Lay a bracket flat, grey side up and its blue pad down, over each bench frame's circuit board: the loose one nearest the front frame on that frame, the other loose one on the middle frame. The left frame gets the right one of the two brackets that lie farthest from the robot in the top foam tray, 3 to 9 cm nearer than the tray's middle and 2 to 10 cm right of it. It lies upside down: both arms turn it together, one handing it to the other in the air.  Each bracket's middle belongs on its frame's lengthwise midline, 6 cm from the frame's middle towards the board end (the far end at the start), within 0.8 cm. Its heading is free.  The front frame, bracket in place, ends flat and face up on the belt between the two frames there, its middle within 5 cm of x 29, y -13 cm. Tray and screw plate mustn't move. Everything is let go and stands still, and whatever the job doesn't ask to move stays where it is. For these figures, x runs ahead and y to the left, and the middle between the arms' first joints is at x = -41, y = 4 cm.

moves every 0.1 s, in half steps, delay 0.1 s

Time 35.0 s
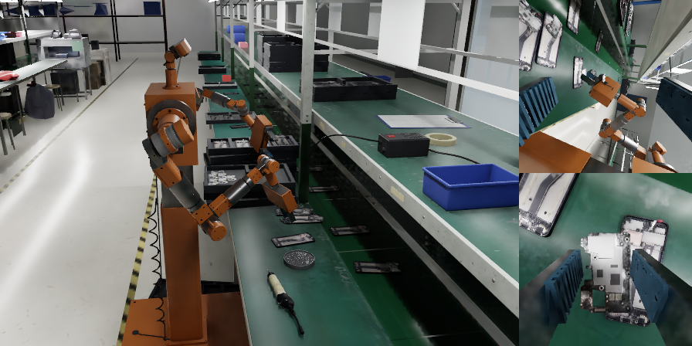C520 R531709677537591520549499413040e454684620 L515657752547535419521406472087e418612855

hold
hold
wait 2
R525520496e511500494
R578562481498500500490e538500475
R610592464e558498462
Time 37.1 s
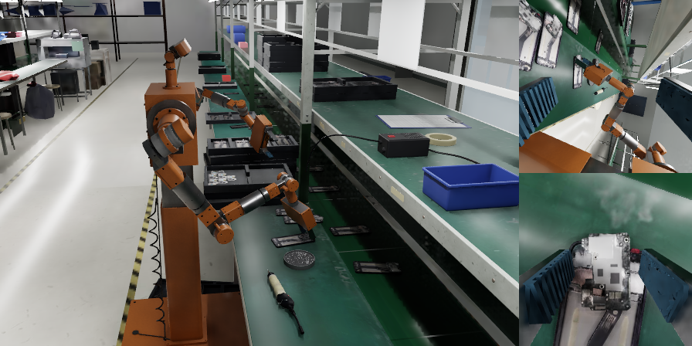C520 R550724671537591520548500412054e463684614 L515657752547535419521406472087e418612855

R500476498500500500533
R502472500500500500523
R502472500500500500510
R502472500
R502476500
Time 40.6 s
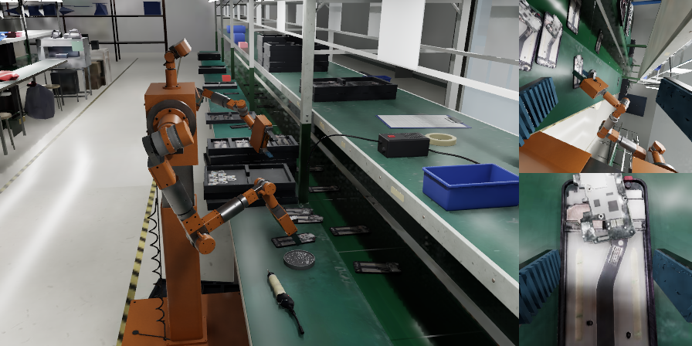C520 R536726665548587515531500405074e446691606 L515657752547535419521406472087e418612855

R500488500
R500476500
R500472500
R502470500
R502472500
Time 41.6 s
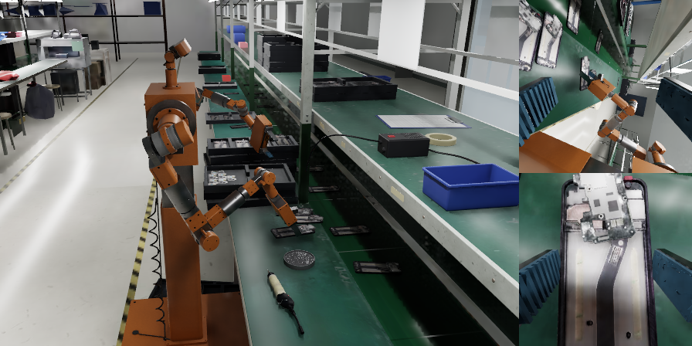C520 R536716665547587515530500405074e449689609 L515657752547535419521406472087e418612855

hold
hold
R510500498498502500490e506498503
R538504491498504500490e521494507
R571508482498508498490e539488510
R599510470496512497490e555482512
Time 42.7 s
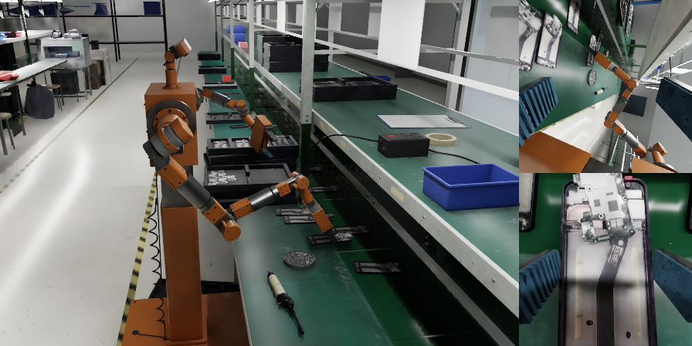C520 R575719654550586505517495402074e472679615 L515657752547535419521406472087e418612855

R602496491502506502490e578442520
R587492501504504503490e570442516
R570490508506502501490e559448513
R555490512504498501490e545454511
R536492513e535464509
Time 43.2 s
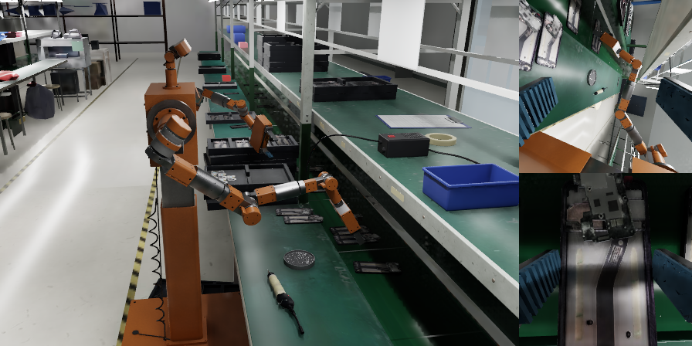C520 R599718654549587505514498401074e490666620 L515657752547535419521406472087e418612855

R521492511502498500490e519478505
R507496505e506492503
hold
hold
hold
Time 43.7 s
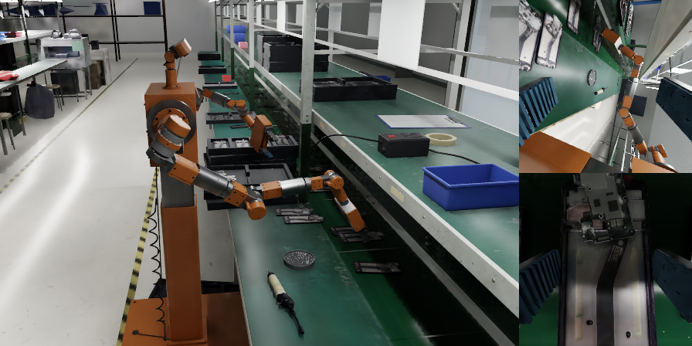C520 R603717656549587507515500401074e494661621 L515657752547535419521406472087e418612855

hold
R500512500
R500524498
R498528498
R498528500
R498528500
R498528500
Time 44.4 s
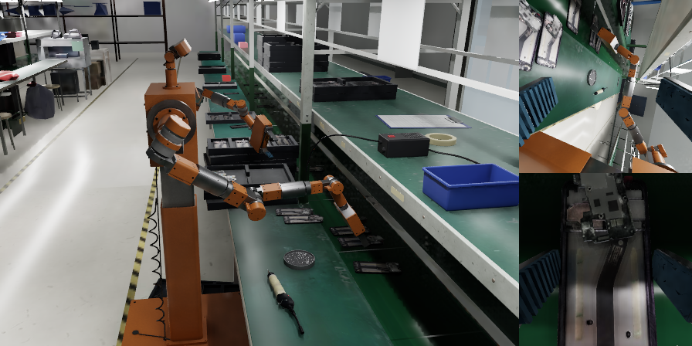C520 R603723656549587507516499401074e494662620 L515657752547535419521406472087e418612855

R500528500
R500522498
R498518498
R500514500
R500508500500500500515
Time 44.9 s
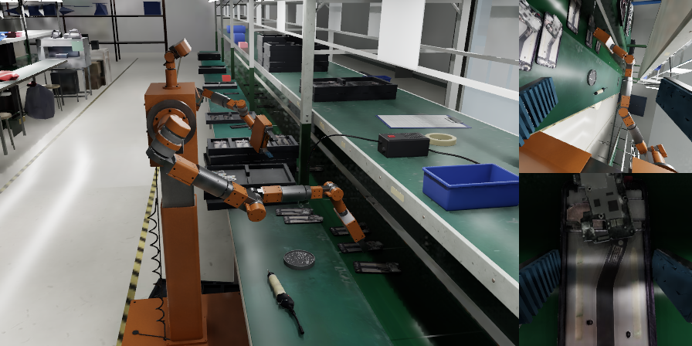C520 R603729656549587507516499401074e494662619 L515657752547535419521406472087e418612855

R500502500500500500515
R500500500500500500511
hold
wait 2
R496490499
R494478499
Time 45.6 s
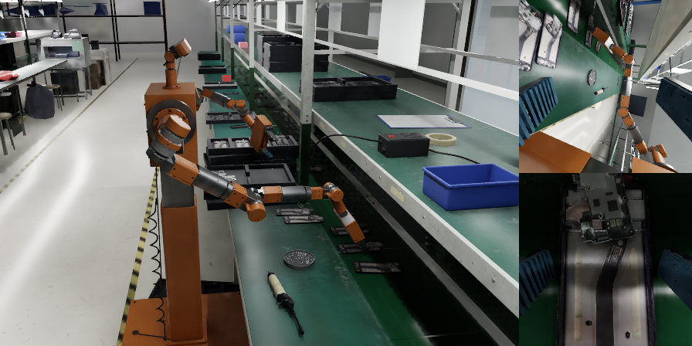C520 R603729656549587507515499401087e494662619 L515657752547535419521406472087e418612855

R494472499
R492474501
R494474499
R494474499
R494474499
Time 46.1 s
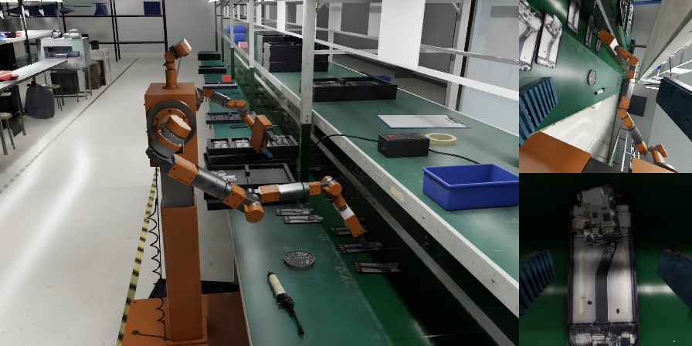C520 R601722655549587507515499401087e492663620 L515657752547535419521406472087e418612855

R494474501
R496484501
R498494500
hold
hold
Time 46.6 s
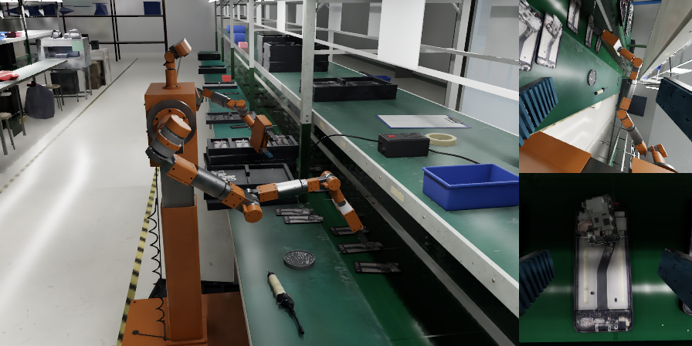C520 R600718655550587507515499401087e491664621 L515657752547535419521406472087e418612855

hold
hold
hold
hold
hold
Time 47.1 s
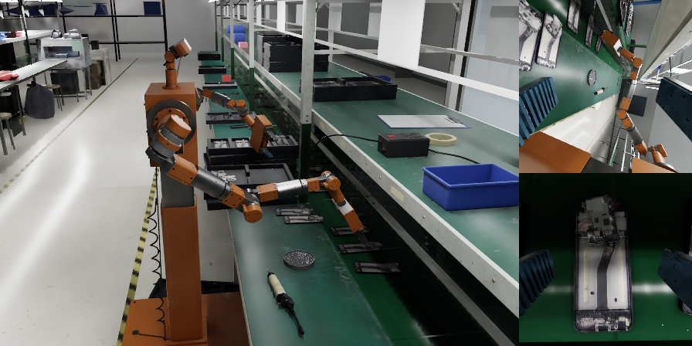C520 R600718655550587507515499401087e491664621 L515657752547535419521406472087e418612855

hold
hold
hold
hold
hold
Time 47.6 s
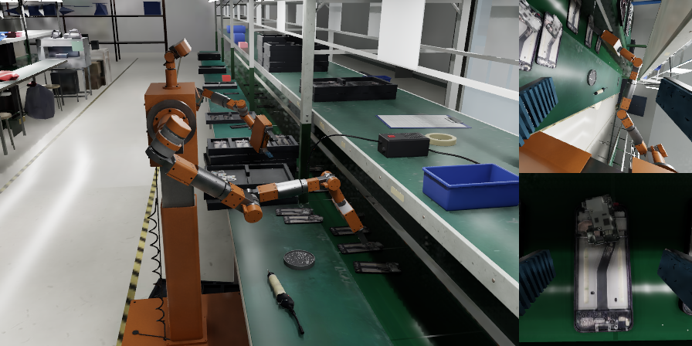C520 R600718655550587507515499401087e491664621 L515657752547535419521406472087e418612855

hold
hold
hold
hold
hold
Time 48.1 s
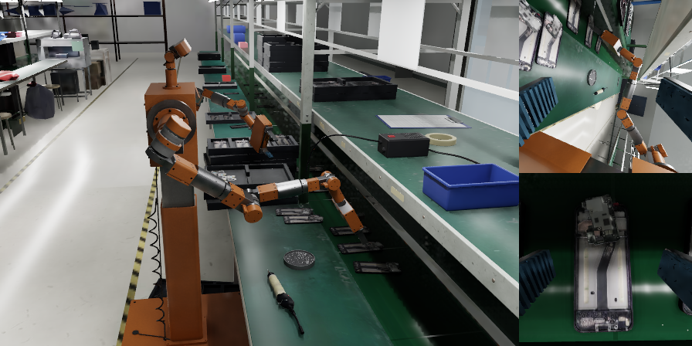C520 R600718655550587507515499401087e491664621 L515657752547535419521406472087e418612855

done
